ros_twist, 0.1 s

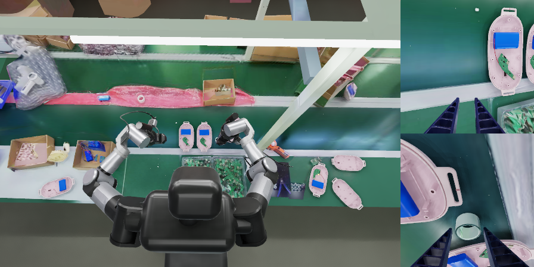R 466 -153 21, 8 20 -98, -93 38 0, 46. L 420 179 107, 26 -30 -92, -2 -95 31, 24. Camera 5 -35 1334, 36 0 -93, 1 -100 1

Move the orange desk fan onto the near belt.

right_twist: {linear: {x: -0.012, y: -0.008, z: 0.078}, angular: {x: 0.00, y: 0.00, z: 0.00}}
right_gripper: {position: 0.046}
left_twist: {linear: {x: 0.000, y: 0.000, z: 0.000}, angular: {x: 0.00, y: 0.00, z: 0.00}}
left_gripper: {position: 0.024}
